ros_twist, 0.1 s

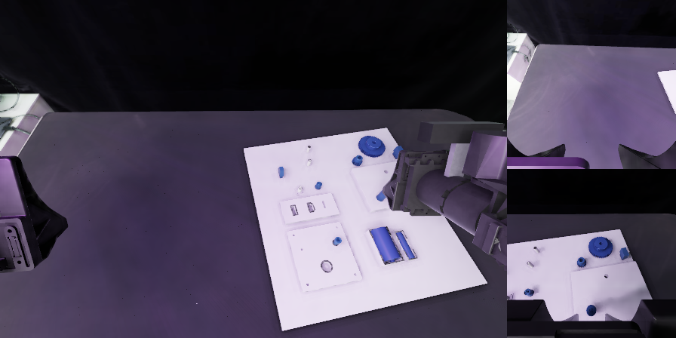R 412 -286 79, 77 -6 -64, -7 -100 1, 36. L 332 256 214, 74 2 -68, 1 -100 -2, 73. Camera 215 6 491, 55 -5 -84, -8 -100 1

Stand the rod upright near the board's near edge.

right_twist: {linear: {x: -0.009, y: -0.001, z: -0.032}, angular: {x: 0.00, y: 0.04, z: 0.00}}
right_gripper: {position: 0.036}
left_twist: {linear: {x: 0.000, y: 0.000, z: 0.000}, angular: {x: 0.00, y: 0.00, z: 0.00}}
left_gripper: {position: 0.074}
